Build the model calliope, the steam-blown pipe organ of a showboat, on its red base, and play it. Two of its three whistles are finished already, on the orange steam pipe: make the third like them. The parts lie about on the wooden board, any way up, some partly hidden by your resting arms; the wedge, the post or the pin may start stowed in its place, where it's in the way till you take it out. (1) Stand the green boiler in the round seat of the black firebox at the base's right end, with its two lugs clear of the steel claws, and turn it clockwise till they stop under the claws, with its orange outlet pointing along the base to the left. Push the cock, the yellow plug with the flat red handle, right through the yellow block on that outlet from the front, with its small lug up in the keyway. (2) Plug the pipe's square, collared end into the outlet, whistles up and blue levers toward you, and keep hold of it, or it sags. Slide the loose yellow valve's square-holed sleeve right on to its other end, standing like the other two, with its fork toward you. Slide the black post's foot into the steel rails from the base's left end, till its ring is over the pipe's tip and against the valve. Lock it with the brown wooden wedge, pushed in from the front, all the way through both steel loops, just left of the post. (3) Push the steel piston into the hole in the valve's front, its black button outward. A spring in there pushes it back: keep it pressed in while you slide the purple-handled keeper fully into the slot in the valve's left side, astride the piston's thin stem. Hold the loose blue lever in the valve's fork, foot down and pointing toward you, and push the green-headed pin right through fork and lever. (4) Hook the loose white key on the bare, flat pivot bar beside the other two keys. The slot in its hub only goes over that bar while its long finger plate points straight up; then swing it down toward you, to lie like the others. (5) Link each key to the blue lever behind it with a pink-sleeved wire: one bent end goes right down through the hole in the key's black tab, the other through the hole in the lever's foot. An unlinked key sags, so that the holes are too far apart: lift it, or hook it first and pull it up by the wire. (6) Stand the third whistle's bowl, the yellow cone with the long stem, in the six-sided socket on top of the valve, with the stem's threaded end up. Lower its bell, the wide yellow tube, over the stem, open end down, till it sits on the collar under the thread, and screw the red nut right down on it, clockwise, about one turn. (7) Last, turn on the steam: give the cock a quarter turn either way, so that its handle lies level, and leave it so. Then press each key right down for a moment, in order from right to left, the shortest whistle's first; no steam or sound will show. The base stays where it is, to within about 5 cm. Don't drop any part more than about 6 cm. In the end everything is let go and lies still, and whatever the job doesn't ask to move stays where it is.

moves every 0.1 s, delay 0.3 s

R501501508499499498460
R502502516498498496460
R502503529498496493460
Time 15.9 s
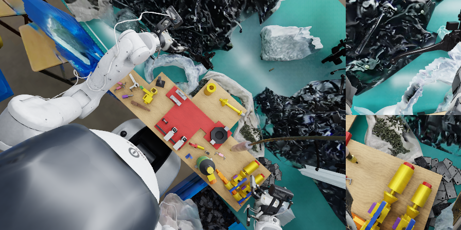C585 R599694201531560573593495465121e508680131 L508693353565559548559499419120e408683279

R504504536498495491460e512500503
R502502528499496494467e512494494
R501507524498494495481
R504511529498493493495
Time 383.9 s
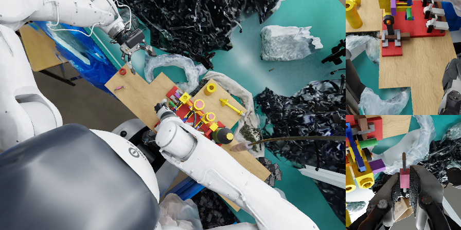C585 R490681274481585549424456547010e562604197 L474684314562534430427495432099e395604323

R507523474489501493491e485479513 L497513490488494503500
R513524479491503491491 L498513490489494503500
R518526482493506491491 L501512491489494503500
R520528482492506492491e486491516 L501512489489494503500
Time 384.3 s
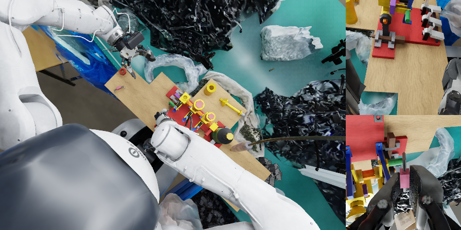C585 R491689264488593535420470552010e558598202 L473688311568526431434481427099e397607324

R511519488494503495491e484484513 L501508492493496502500
R516518493496504493491 L503509489491495502500
R520524493495506492491 L506511486487492503500
R514520493496505494491e485495516 L503511486490495503500
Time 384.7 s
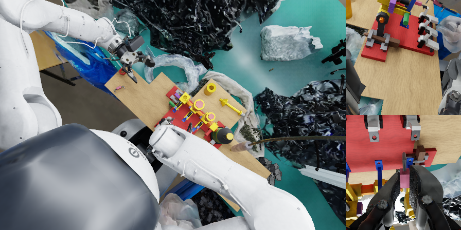C585 R497699257500597525421484560010e553594207 L473693308573519434441468425099e398612325

R510515495497503496491e483492515 L505511484489495503500
R512513497497503495491 L510512482485491503500
R509509498498502496491 L511515475483491505500
R503504499 L512515474483491505500
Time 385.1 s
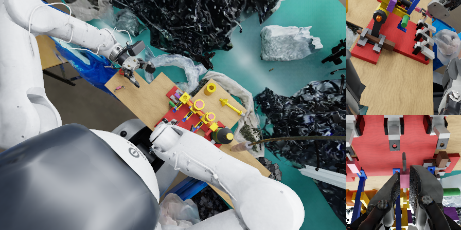C585 R502707255509598520425494565010e548593213 L475697304578513439450456426099e400616325

Re490491504 L514512473483491504500
Re489489504 L514512471483491504500
R502499500 L517510469483491504500
L518509469483490504500
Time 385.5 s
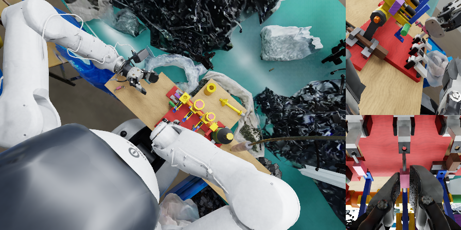C585 R505710254513598518426498567010e545592216 L480702297586505449463437432099e404623325

L518507469484491504500
L515505472486493503500
Re493493502 L513502477489495502500e504516496
Re492492502 L510501482491495501500e500513496
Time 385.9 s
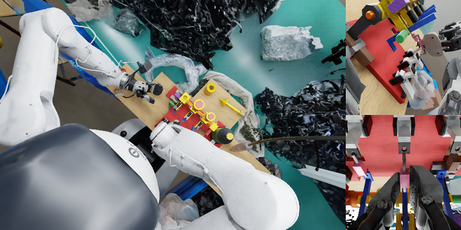C585 R505710254514597518426498567010e542589217 L487706286593500462477421444099e410630324

L509500486493496501500
L507501488494497501500
L507500490495497501500
L505500492496498501500
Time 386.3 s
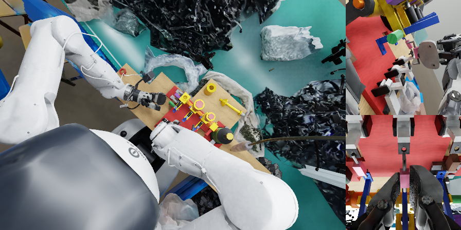C585 R505710254514597518426498567010e541588218 L492707279595498470484413454099e412636322

L504499493497499500500
L504499494497498500500
Re495496501 L504499494497498500500
Re495495501 L504499493497499501500
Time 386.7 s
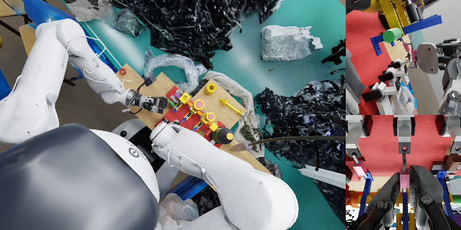C585 R505710254514597518426498567010e540587218 L494708275596498474487410459099e414638322

L504499495
L502498496e496503499
L501498499e495503499
hold
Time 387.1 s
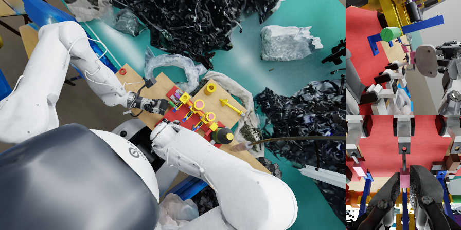C585 R505710254514597518426498567010e539586218 L496708274597498476488408462099e415639321

hold
hold
R500502500500500501491
R500504501501500502491
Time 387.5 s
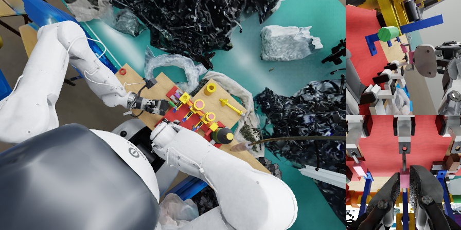C585 R505710254514597518426498567010e539586218 L496707273597498476488408462099e414640321

R501504501
R501504500
R500503501
R501503502
R501503502
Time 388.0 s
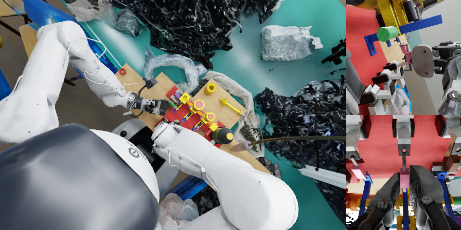C585 R505711254512598518426497567010e540587218 L496707273597498476488408462099e414640321

R501503501
R500503501
R500503501
R501503501
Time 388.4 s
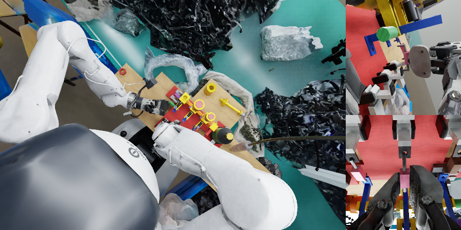C585 R505712254512598518426496567010e540588218 L496707273597498476488408462099e414640321

R501504501
R501503500
R500501500
hold
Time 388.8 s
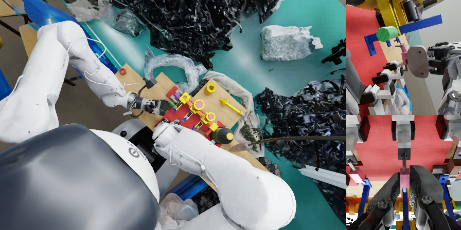C585 R506713255512598518426496567010e540589219 L496707273597498476488408462099e414640321

hold
R501500501
R503500503
R504501504
R504501504
R503500503
R504500504500501500491
